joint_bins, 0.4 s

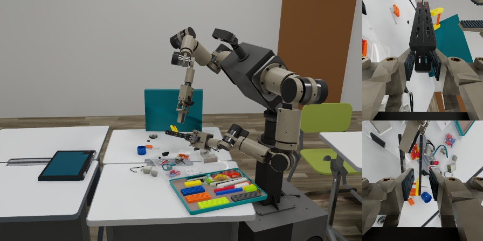R joints -98 -100 -41 82 -45 38 -63, 400 -32 194, 31 29 -90, 69 59 43, 24. L joints -137 -79 147 -105 -53 30 -26, 371 9 109, 20 -96 -21, -33 -27 91, 23. Camera 993 1618 833, -32 -88 -34, -94 34 0

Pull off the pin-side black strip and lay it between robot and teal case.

127 128 129 128 130 128 130 80 128 128 128 128 128 128 128 0
